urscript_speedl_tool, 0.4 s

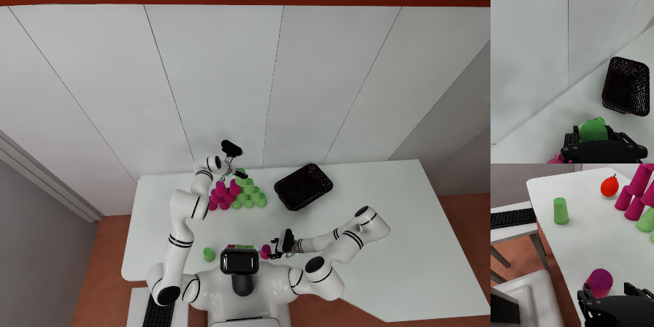R 98 1329 370, -57 80 17, 29 0 96, 61. L -45 1093 651, 31 86 41, 80 0 -60, 45. Camera 1431, -2 84 54, 100 2 0

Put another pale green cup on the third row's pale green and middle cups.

speedl(in_tool([0.001, 0.000, 0.079, 0.00, 0.00, 0.00]), a=5) # right
rq_move(11) # right
speedl(in_tool([-0.008, 0.001, 0.013, 0.00, 0.00, 0.00]), a=5) # left
rq_move(103) # left
